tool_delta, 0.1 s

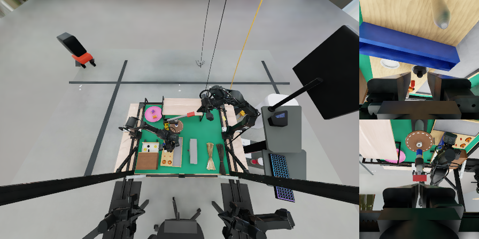R 131 627 346, -74 67 -7, 9 0 -100, 0. L -89 991 121, 14 82 -55, 97 0 24, 27. Camera 1024, 0 91 41, 100 0 0

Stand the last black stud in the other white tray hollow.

R500500500500500500500 L500500500500500500506
